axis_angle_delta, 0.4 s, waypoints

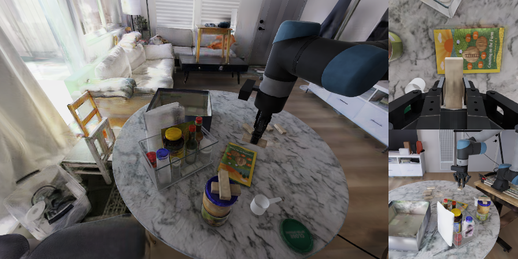R 521 -9 196, 0 0 -100, 41 -91 0, 22. Camera 359 396 516, 59 -51 -63, -62 -78 6

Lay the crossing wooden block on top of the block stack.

position: -3.6 14.6 3.0; rotation: 0.00 0.01 1.00 23.7; gripper: 0.0
